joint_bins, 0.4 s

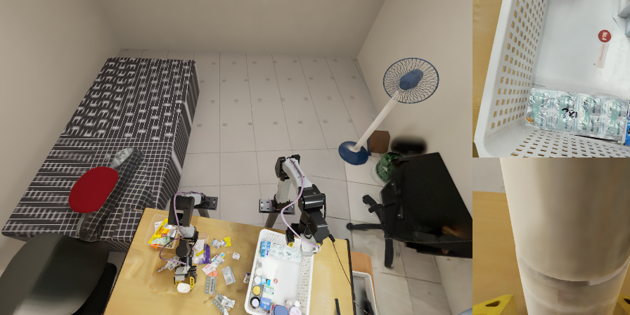R joints -2 117 30 74 -8 -2, 444 -226 43, 97 10 -23, 10 -99 0, 46. L joints 14 76 97 -82 6 11, 274 278 297, 49 1 -87, 1 -100 0, 81. Camera 482 18 1269, -54 -3 -84, -6 100 0

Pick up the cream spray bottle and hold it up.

128 127 128 127 126 128 96 113 118 119 138 132 159 217
